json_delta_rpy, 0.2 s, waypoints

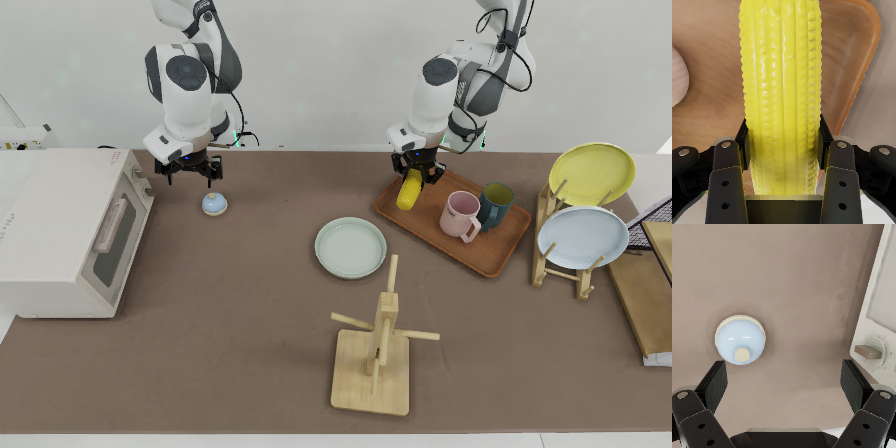R 376 -382 136, -8 -25 -97, 8 -97 24, 87. L 327 188 80, -3 3 -100, -46 -89 -1, 47. Camera 1049 -55 881, -59 3 -81, 2 100 2

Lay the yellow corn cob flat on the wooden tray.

{"right": {"position": {"x": -34.5, "y": 20.8, "z": -25.0}, "rotation": {"roll": 12.7, "pitch": -0.6, "yaw": 3.2}, "grip": 1.00}, "left": {"position": {"x": -24.5, "y": 20.6, "z": -20.0}, "rotation": {"roll": -1.6, "pitch": -2.0, "yaw": -2.3}, "grip": 0.08}}
